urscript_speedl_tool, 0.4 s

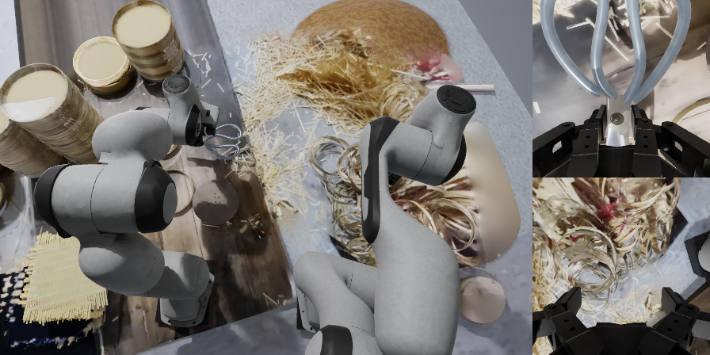R 339 838 314, 1 100 -1, -43 -1 -90, 85. L -228 1066 502, 1 100 0, -12 0 -99, 26. Camera 1541, 0 95 32, 100 0 0

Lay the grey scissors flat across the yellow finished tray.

speedl(in_tool([0.000, 0.000, 0.000, 0.00, 0.00, 0.00]), a=5) # right
rq_move(0) # right
speedl(in_tool([-0.270, -0.049, -0.008, -0.01, 0.00, -0.82]), a=5) # left
rq_move(255) # left
